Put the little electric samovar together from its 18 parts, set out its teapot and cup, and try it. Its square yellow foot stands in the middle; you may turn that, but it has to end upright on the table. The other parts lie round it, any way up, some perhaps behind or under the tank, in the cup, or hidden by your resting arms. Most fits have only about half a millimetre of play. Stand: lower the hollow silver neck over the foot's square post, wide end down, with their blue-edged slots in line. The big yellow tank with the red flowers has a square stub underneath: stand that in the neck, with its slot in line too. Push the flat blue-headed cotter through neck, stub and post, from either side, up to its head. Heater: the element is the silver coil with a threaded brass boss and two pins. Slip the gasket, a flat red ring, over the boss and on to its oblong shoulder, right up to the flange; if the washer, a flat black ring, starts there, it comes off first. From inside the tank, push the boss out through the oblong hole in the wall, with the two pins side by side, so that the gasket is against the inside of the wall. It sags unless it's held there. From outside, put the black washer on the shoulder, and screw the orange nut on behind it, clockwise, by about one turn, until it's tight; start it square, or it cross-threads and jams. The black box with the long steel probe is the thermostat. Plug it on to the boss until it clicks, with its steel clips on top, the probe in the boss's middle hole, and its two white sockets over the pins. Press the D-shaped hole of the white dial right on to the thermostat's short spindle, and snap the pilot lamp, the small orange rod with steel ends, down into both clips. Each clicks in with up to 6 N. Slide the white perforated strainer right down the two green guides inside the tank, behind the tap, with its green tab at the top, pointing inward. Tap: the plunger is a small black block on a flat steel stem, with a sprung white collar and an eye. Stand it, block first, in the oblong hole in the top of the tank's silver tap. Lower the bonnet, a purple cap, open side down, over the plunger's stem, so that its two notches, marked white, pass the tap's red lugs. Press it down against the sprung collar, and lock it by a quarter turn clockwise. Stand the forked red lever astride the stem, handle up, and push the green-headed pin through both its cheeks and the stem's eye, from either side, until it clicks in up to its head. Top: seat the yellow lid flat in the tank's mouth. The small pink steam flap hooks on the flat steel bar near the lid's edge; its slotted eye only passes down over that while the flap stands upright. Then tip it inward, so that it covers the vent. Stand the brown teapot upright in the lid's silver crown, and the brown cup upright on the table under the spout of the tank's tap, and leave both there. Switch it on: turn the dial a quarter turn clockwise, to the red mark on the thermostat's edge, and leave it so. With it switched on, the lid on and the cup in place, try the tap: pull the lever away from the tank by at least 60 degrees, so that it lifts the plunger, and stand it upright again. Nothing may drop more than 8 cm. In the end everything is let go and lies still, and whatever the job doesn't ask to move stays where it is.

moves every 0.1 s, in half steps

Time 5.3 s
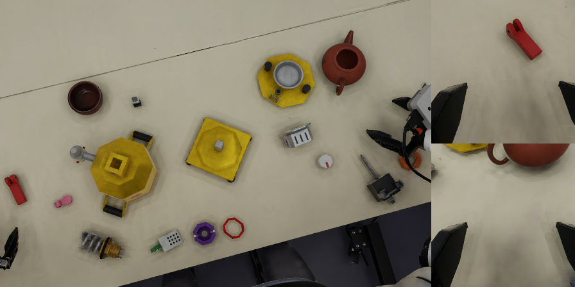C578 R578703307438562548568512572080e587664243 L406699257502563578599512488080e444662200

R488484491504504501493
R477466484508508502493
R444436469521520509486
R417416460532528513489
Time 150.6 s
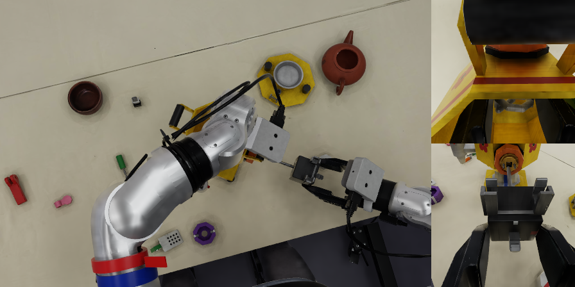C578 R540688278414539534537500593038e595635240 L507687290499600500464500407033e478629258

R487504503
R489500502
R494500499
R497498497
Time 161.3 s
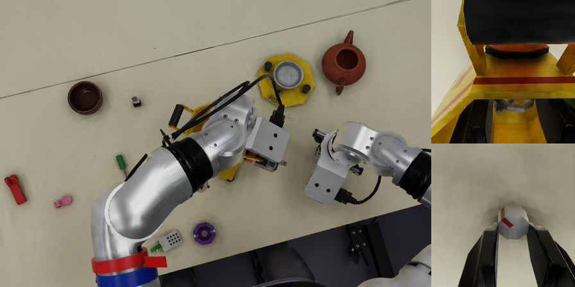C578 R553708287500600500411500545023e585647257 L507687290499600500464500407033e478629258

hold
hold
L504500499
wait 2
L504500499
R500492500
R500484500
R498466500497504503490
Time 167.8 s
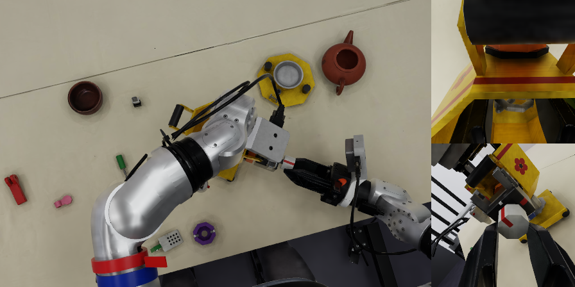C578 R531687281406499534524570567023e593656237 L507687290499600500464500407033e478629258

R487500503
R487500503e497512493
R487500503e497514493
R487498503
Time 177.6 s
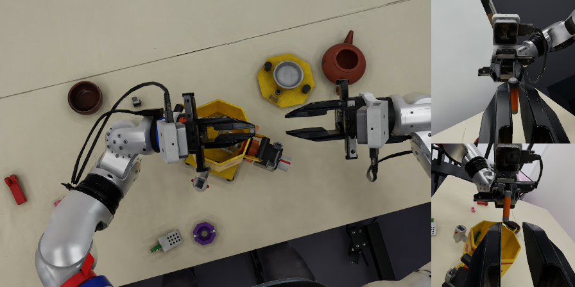C578 R526649289400504491491459591018e590648251 L515647286597475499509538408007e455650247

L500496500
hold
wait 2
R490500498496500501500
R478500497493500503500
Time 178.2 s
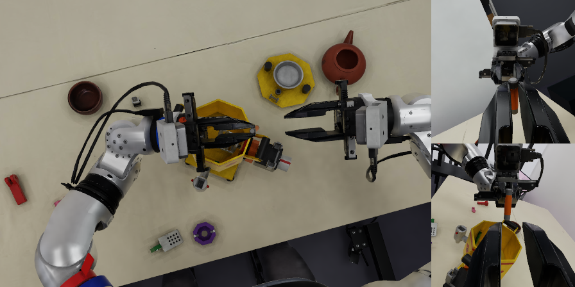C578 R525649288400503491491461591018e590648251 L515647286597474499509539408007e455650247

R468502495491500502500
R466502496492500500500
R468502497494502499500
R480500497
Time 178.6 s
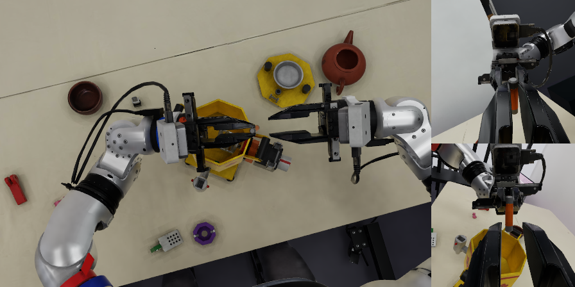C578 R520649288400501492492465593018e589649252 L515647286597474499509539408007e455650247

R484500496
R484500498
R480498497
R482500498
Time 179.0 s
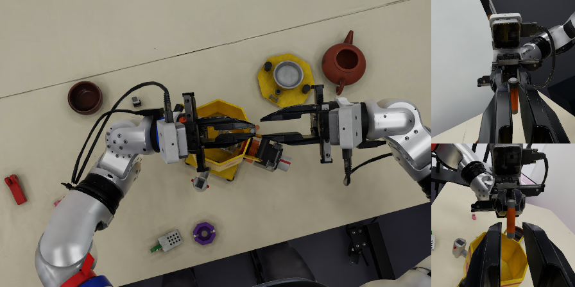C578 R517650287400501492492465593018e588650253 L515647286597474499509539408007e455650247

R484500498500500500500
R484498500
R488498499
R492498500
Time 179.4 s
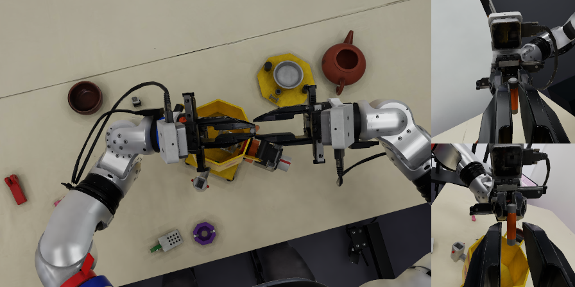C578 R515650287400501492492466594018e588650254 L515647286597474499509539408007e455650247

hold
R498498500500500500481
R498498500500500500481
R498498500500500500493
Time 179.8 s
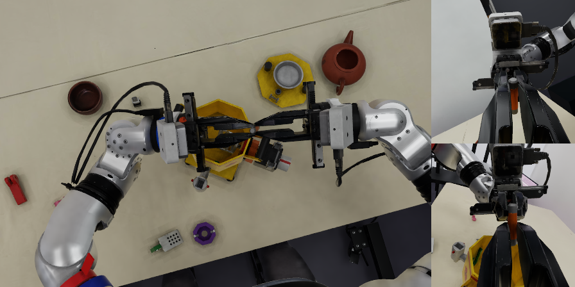C578 R515650287400501492492466594007e587650254 L515647286597474499509539408007e455650247

R498498500500500500493
R498498500500500500493
hold
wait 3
L500500500500500500514
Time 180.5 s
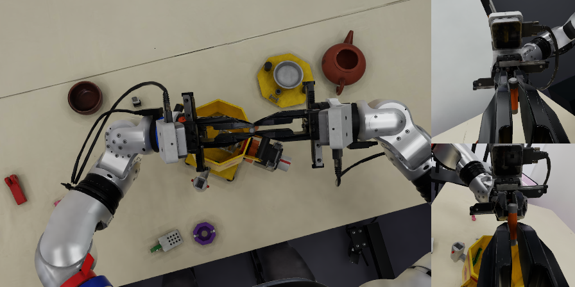C578 R514650287400502492492466594007e587650254 L515647286597474499509539408008e455650247

L500500500500500500510
L500500500500500500506
hold
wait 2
R510504502503498497493 L492502500
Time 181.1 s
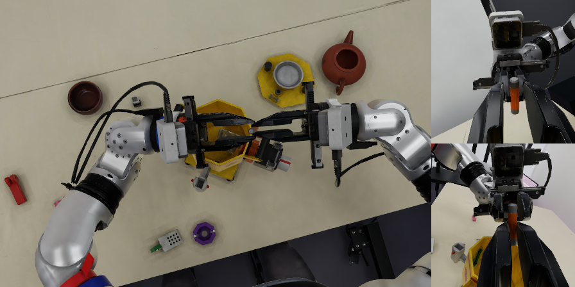C578 R514650287400502492492466594007e587650254 L515647286597474499509539408017e455650247

R516506502505498495493 L482506500
R522516501518492484493 L464514498
R525526499529486472493 L448520496498496502500
R523538497540480458493 L437538479490490510500
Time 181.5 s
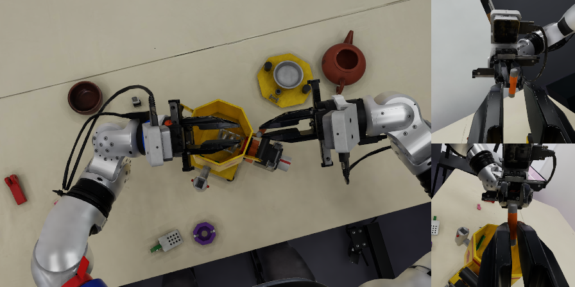C578 R517652287402514485481456588007e587649254 L508650285597476501510538408017e452650244

R521548497546478451493 L435554463483484519500
R520556494549476446493 L439578437475482527500
R519558496551474446493 L444592422470480532500
R519556496551474446493 L443598415468478534500
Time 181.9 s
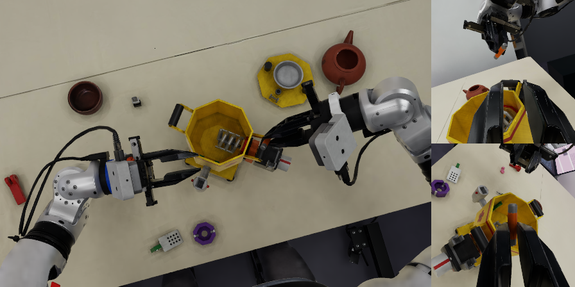C578 R520660285415549481452442566007e586645257 L495663276598495518519527406017e442646230

R519556496551474446493 L446600414466478533500
R520554494549474446493 L444600413466478533500
R520552494549476446493 L440600412465476535500
R517542498538482457493 L438600412465476535500
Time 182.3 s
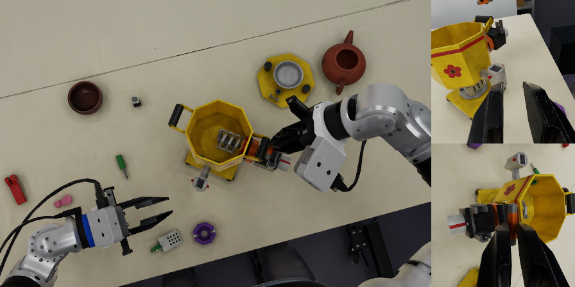C578 R523669284437577488426445538007e585643259 L483680262592522533530514406017e438641217

R515532499528486467493 L438602410465476535500
R508518500514494483493 L438600412466476533500
R504508501506498493493 L436598412466476533500
L447578428471480528500
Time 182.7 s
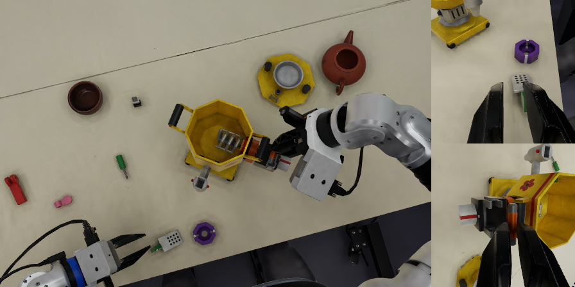C578 R524671284445583492419450530007e584642259 L473694250581543540542505409017e438638210

L458560441477484521500
L476536460483490511500
L486522470488496506500
L495512478491498502500
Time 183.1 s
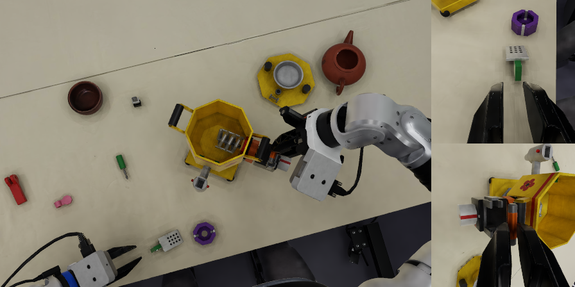C578 R524671284446584492419450529007e584642259 L469700245575552541547503412017e438638209

L494512480491498502500
L496510481491498502500
L494510480491498502500
L498508483494500501500
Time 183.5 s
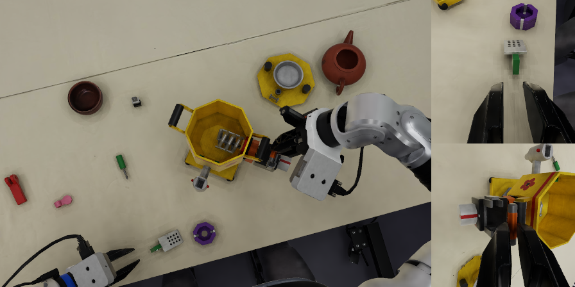C578 R524671284446584493419450530007e584642259 L468701244573554541547502412017e438638209

L500504490
L501502494
hold
hold
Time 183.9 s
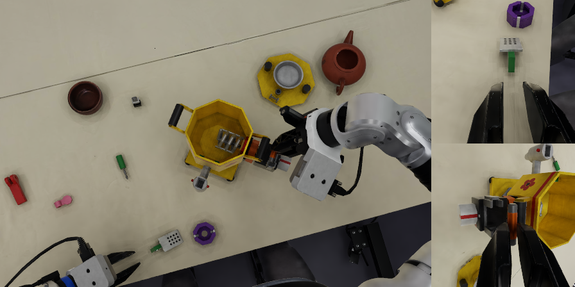C578 R524671284446584493419450530007e585642259 L468702243574555540547501412017e438638208

hold
hold
R502506498502502500493
R504512499504506501493
R503510497504504501493
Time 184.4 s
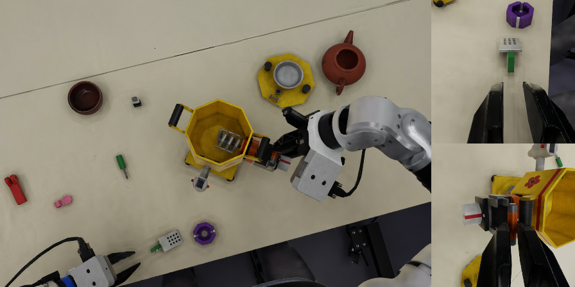C578 R525673284446584494420450532007e585642258 L468701243574555540547501412017e438638208

R498508498
R496508499
R498508500
R497504497
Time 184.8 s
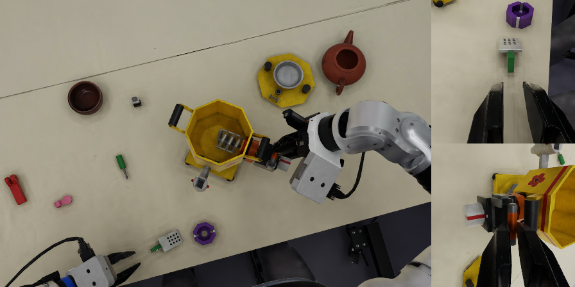C578 R525675284445584496420449532007e586643258 L468702243574555540547501412017e438638208

R497502497
R497500497
R497500497
R497500497
R497500497
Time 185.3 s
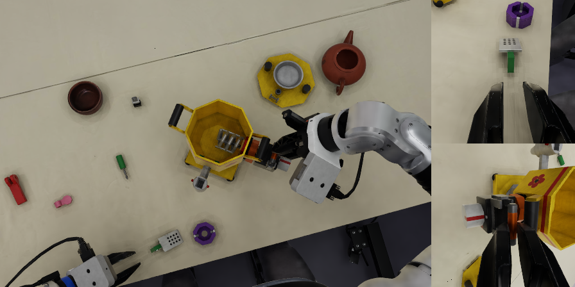C578 R525675284445583496420449532007e586643258 L468702243574555540547501412017e438638208

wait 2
R498502498
R498504498
R498508498
R500508500
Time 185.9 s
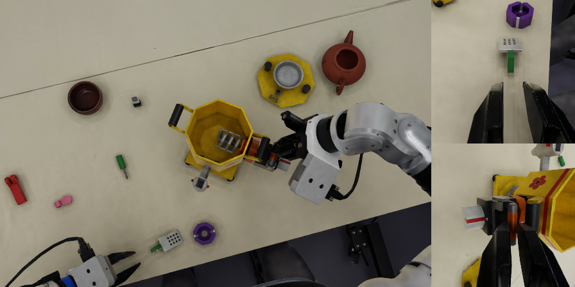C578 R525676284445583496420449531007e586643258 L468702243574555540547501412017e438638208

R502510498
R502510498
R504510501
R504510501
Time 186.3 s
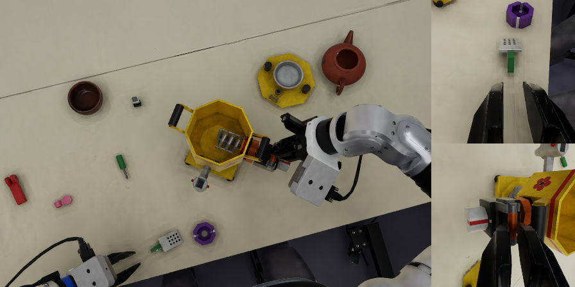C578 R525677284445583495420449531007e586644257 L468702243574555540547501412017e438638208

R504512501
R504514501
R502514500
R502512500
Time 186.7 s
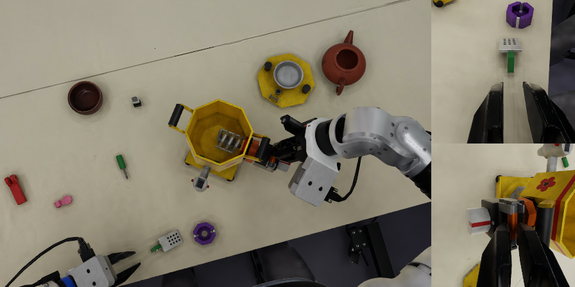C578 R525679283444583496420448530007e586644257 L468702243574555540547501412017e438638208

R504510501
R504510501
R500500500500500500493
hold
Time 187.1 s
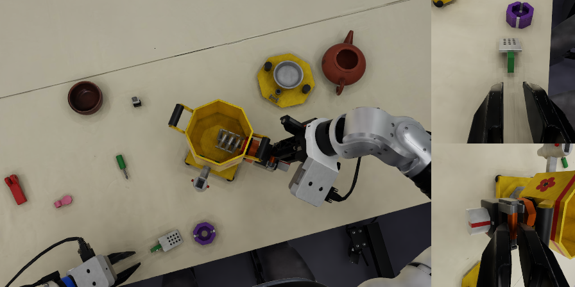C578 R525679284444583496420447529007e586644257 L468702243574555540547501412017e438638208

hold
hold
R500500500500500500514 L505498505493498511512
R500502500500500500506 L514496509489498522512
R506494501 L529492515476498542516
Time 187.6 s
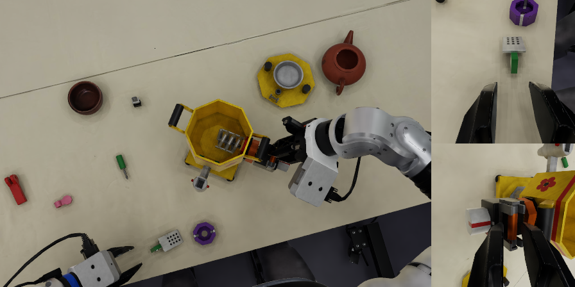C578 R525679284444583496420448530015e586645257 L468701244570560539548501412027e438634207

R512486503 L543492518467500556510
R523474505498506500500 L552490516461500565506
R527462506495510503500 L551490510458500568500
R534470514487528505500 L534492502464498557500
